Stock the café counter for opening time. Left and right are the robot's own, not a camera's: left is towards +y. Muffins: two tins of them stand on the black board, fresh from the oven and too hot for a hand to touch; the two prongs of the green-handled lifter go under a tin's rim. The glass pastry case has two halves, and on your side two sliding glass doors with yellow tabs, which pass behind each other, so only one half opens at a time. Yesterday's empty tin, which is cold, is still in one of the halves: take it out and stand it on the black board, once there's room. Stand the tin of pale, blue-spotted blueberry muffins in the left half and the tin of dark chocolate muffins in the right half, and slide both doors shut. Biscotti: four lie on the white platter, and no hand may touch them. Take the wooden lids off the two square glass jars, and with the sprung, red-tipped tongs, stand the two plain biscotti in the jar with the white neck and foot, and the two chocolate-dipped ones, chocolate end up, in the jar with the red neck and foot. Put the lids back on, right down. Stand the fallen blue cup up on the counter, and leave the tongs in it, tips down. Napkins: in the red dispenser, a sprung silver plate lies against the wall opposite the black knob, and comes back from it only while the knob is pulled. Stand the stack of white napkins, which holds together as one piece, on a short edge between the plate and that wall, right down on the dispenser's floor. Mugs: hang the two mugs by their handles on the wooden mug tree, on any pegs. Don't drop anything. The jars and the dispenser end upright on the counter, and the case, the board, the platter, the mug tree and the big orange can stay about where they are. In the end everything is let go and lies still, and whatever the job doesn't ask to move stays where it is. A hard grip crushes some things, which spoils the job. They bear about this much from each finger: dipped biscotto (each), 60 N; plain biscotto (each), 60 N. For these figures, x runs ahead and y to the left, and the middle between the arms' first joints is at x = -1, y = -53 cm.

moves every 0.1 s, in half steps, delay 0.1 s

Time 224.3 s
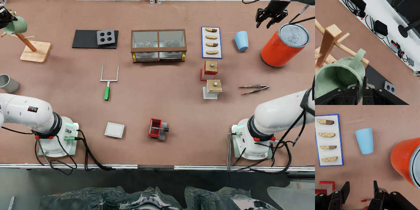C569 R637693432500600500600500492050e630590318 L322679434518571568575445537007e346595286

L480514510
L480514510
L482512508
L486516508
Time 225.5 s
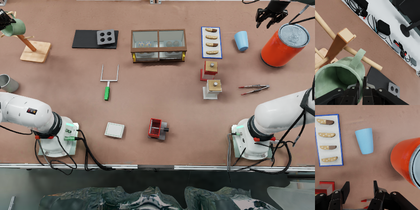C569 R637693432500600500600500492050e630590318 L317684435519571567575445537007e343594290

L496504504
hold
hold
hold
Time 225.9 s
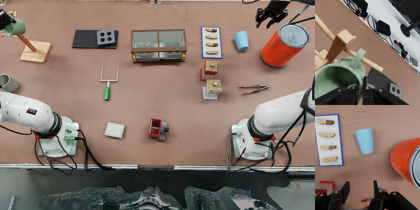C569 R637693432500600500600500492050e630590318 L316684436518571568576446536007e343594291

hold
hold
L502498500500500500533
L502498500500500500533
L502498500500500500533
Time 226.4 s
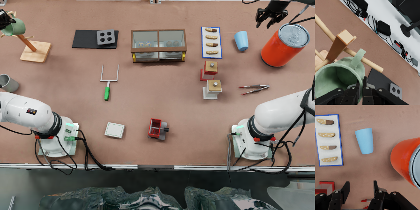C569 R637693432500600500600500492050e630590318 L316684436518571568576447536014e343594291

L502500498500500500520
L502500498500500500506
L504502498
L504502498
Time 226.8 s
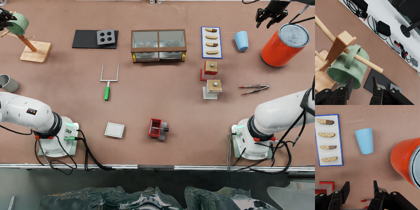C569 R637693432500600500600500492050e630590318 L316684436518571568576447536040e343594291

L504502498
L504502498
L504502498
L504502498
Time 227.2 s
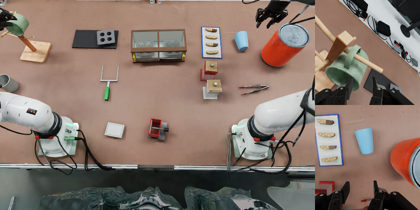C569 R637693432500600500600500492050e630590318 L316684436518571568577447536040e344594290

L502502498
L494470466
L485440434498498498500
L473448408490490492500
L463466388482482486500
L471484408484482488500
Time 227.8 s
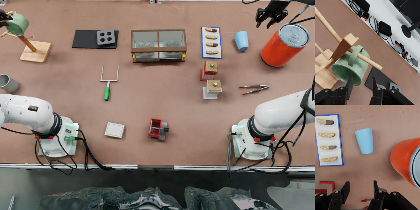C569 R637693432500600500600500492050e630590318 L312678429517573566574446541040e349595286

L475518416478478486505
L477542426474474484505
L473560424466468482505
L465568420464466484500
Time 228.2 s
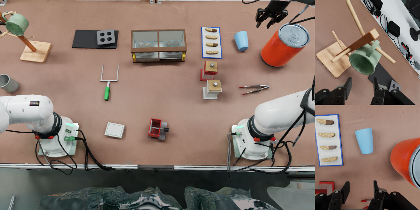C569 R637693432500600500600500492050e630590318 L309680420516577562565445552045e354595281

L457572419460462484500
L453576419460462486500
L451578421460460486500
L449578421460460488500
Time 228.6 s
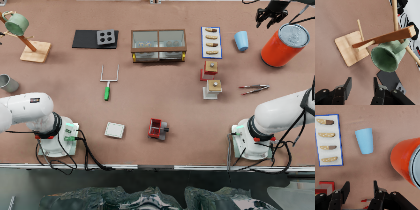C569 R637693432500600500600500492050e630590318 L304689410513584552549449570045e358594283

L451578419458458489500
L451576419458458489500
L451574419460456490500
L451572419460456492500
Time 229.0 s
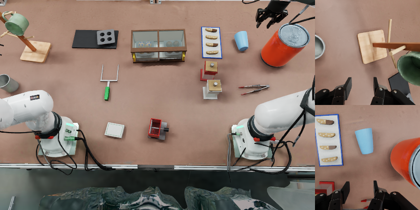C569 R637693432500600500600500492050e630590318 L298699401509591540530459586045e361592290

L451572417460456494500
L451572417460456494500
L451572415462456496500
L451572415462454496500
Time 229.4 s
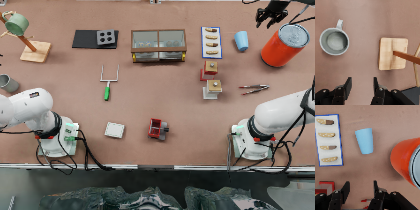C569 R637693432500600500600500492050e630590318 L292709392506596527509472596045e361590297

L453566419464456498500
L455558429468462500500
L459550438472468502500
L465532456480478502500
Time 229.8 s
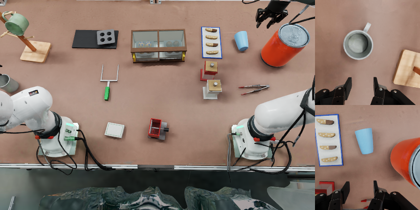C569 R637693432500600500600500492050e630590318 L287719381503599513487487598045e359590304

L468526462482480504500
L468522464484482504500
L468520464484482504500
L470518466484484504500
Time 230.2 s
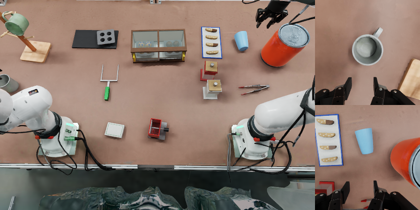C569 R637693432500600500600500492050e630590318 L285722378502600509479492597045e357589307

L470518466484486504500
L470516468484488504500
L470516470486488504500
L472516470486488504500
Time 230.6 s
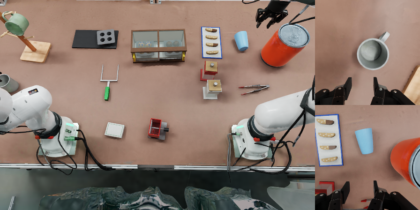C569 R637693432500600500600500492050e630590318 L284724376501600505474495596045e356589309

L474512474488490504500
L476508476488494502500
L478506480490496502500
L480504480490496502500
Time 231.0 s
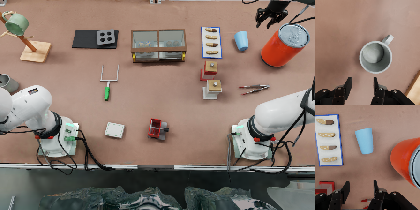C569 R637693432500600500600500492050e630590318 L283725375501600504471496596045e356589310

L480502480490496502500
L482502480492496502500
L486502484492498502500
L492502488494498500500
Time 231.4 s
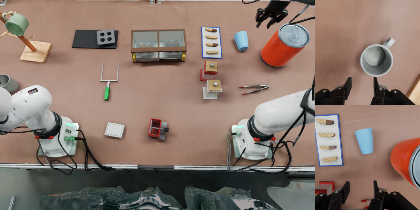C569 R637693432500600500600500492050e630590318 L281726373500600502470498595045e355589311

L498500494
hold
hold
hold
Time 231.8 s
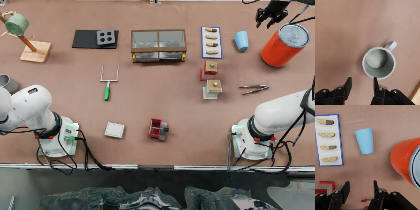C569 R637693432500600500600500492050e630590318 L281726372500600500469500595045e354590312

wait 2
L492524496500494500500
L482548492500486500500
L476570490502484500500
L472582492502482500500
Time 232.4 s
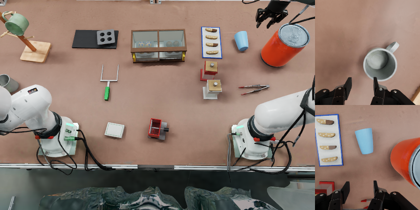C569 R637693432500600500600500492050e630590318 L279729371500600499466501594045e352590315

L480582496502486500500
L488576502504490500500
L492566506504494500500
L494560508506496500500
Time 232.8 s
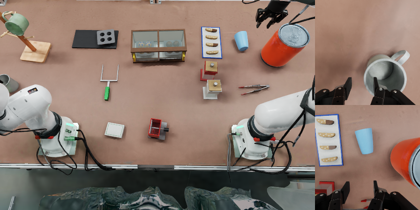C569 R637693432500600500600500492050e630590318 L277739370500600498461502592045e346592322

L496542510
L496524512
L496510512
L498502514506500500500
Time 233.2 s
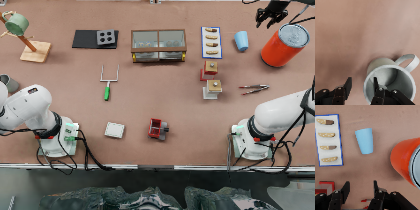C569 R637693432500600500600500492050e630590318 L277746369500600497460503592045e342593327

L498498512506500502460
L500500512506500500460
L502500510506500500460
L502502504504500500474
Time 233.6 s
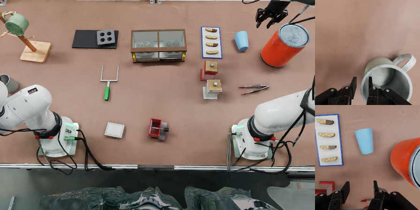C569 R637693432500600500600500492050e630590318 L277746371500600499460501592010e342594327

L500502498502500500491
L502504494500500500492
L502504494498500500492
L504504494498500500492
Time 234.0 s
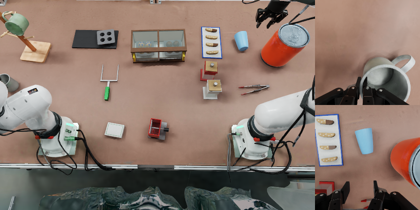C569 R637693432500600500600500492050e630590318 L276745371500600501460500592008e342594328

L504504494
L504504494
L504504494
L504504494
L500458502502504500492
L498410508506508500492
L490408528514520502492
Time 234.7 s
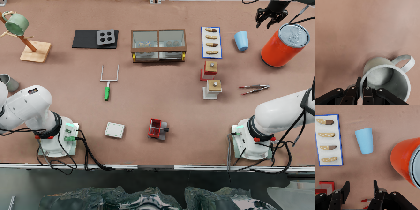C569 R637693432500600500600500492050e630590318 L276745371500600500461500592008e343593326

L483410550522530502492
L479430560528536504492
L479454566528536502492
L477468568528536504492
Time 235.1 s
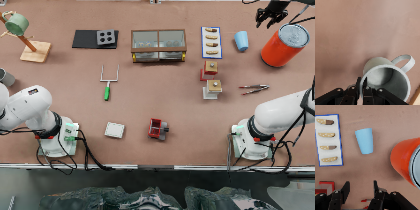C569 R637693432500600500600500492050e630590318 L275737376500600510473491596008e346592322

L471474572528536506492
L467478572526534508492
L463484570526532510492
L461484572526532512492
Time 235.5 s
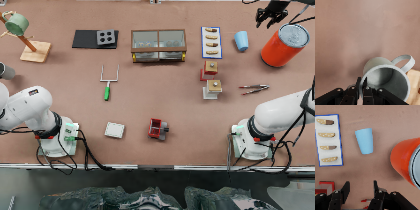C569 R637693432500600500600500492050e630590318 L273735385501597525493476597008e345592324

L461486574526532512492
L463484578526532512492
L463484582526532514492
L463482584528534514492
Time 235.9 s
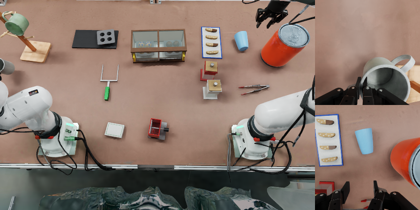C569 R637693432500600500600500492050e630590318 L269735391501594535508466594008e343593328

L463482584530534514492
L463480584532534516492
L461480586532534516492
L459478588534536518492
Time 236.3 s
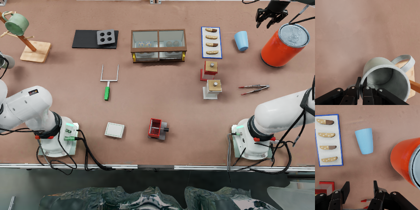C569 R637693432500600500600500492050e630590318 L266735401500588547529455585008e340596334

L459476592536536520492
L457476597538536522492
L455476599538536524492
L455476601538536526492
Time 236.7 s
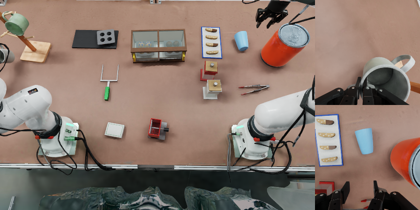C569 R637693432500600500600500492050e630590318 L263735410501581558546448572008e336598338

L455474601540534528492
L453474601540532528492
L453474601542532529492
L455472597540528530492
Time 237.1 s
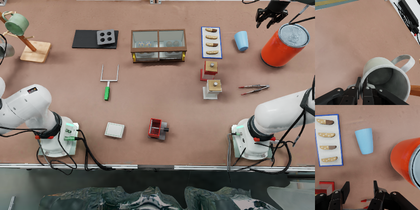C569 R637693432500600500600500492050e630590318 L259735421502571570564445554008e331602342

L457472589536524528492
L461470578532520524492
L469468562526514516492
L473466554524510512492
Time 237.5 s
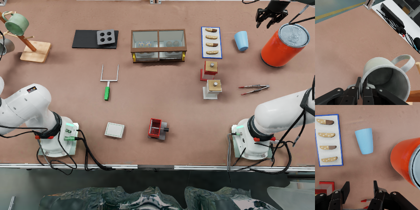C569 R637693432500600500600500492050e630590318 L255736429503562578577449538008e326607346

L475464550522508512492
L477462550522508512492
L477464548522508512492
L477464548522508510492
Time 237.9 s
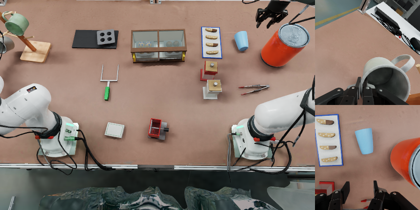C569 R637693432500600500600500492050e630590318 L254735433503558582582451531008e324609348

L477466546522508510492
L477466544520506510492
L478466540518504508492
L480466534516502504492
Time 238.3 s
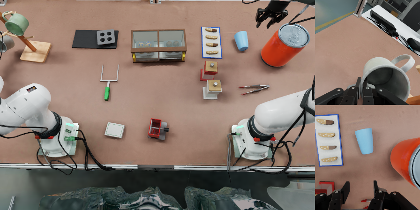C569 R637693432500600500600500492050e630590318 L253736436503555584584454527008e323611348

L482464532514502502492
L484462528514502502492
L484462528514500502492
L486462526514500502492
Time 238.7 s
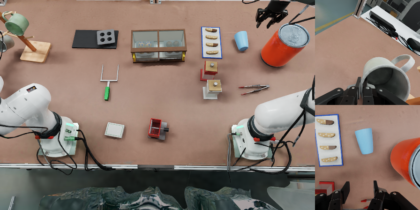C569 R637693432500600500600500492050e630590318 L252735437503554584585454526008e322611349

L486468522510500500492
L492478514506500500492
L496488506
hold
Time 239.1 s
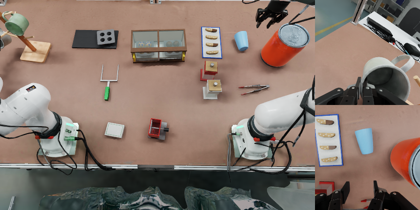C569 R637693432500600500600500492050e630590318 L250731440503549587585453523008e321611348

L504500500
L504502498
hold
hold
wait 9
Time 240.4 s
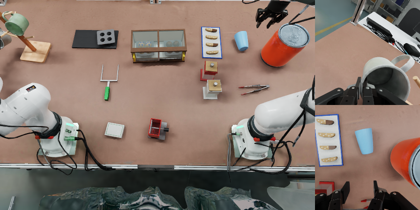C569 R637693432500600500600500492050e630590318 L250731440503549587585453523008e321611348

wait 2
L508500498500500498492
L516502496
L524506494502502496492
L530504494
L534502496504502494492
L534500496504502496492
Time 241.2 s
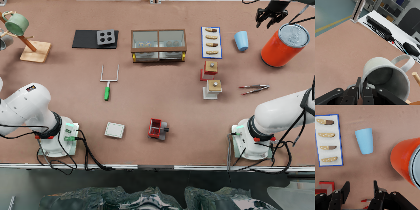C569 R637693432500600500600500492050e630590318 L253733439505549587584451523008e321611348

L526496498
L518492500
L512488502
L510486502
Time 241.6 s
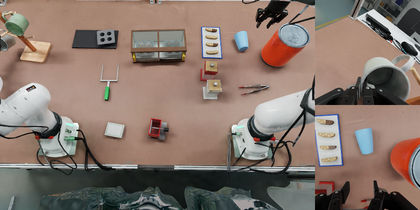C569 R637693432500600500600500492050e630590318 L255735438506549587583449523008e321611348

L508488502
L506492500
L504496500
hold
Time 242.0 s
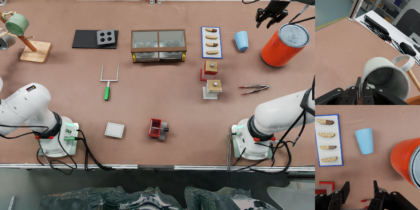C569 R637693432500600500600500492050e630590318 L257733438506548588583449522008e322610347

hold
hold
L512506498
L526512498
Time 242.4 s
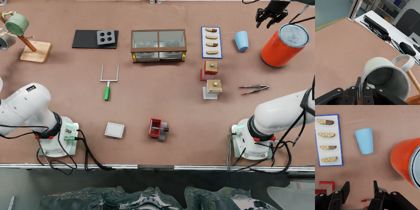C569 R637693432500600500600500492050e630590318 L257733438506548588583449522008e322610347

L540516496
L548516493
L550514491
L546510489
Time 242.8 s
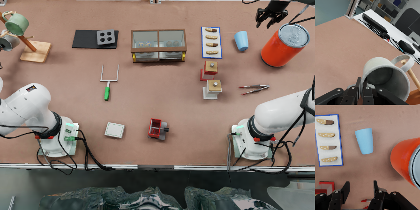C569 R637693432500600500600500492050e630590318 L263736438506547588583449521008e323609347

L532504492
L528504492
L522504494
L522506494
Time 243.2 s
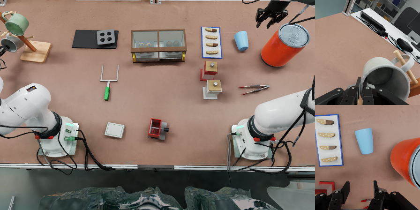C569 R637693432500600500600500492050e630590318 L268737437507547588583449521008e324608347

L520506496
L514510496
L510512498
L506514498
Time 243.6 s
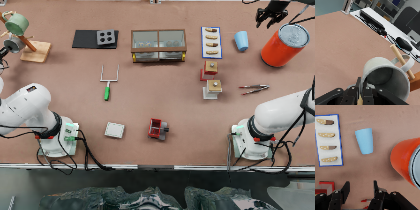C569 R637693432500600500600500492050e630590318 L271738436506547588583449521008e325608347

L504514498
L500512500
L498510502
L498508502
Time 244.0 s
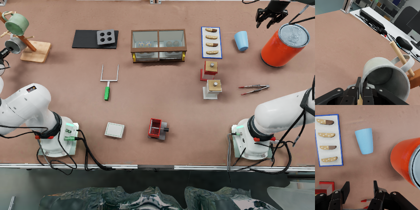C569 R637693432500600500600500492050e630590318 L272739436506547588583449521008e325608347

L498508502
L498508502
L498508502
L498508502
L496508502
L496508502
L496506502
L496504502
L494502504
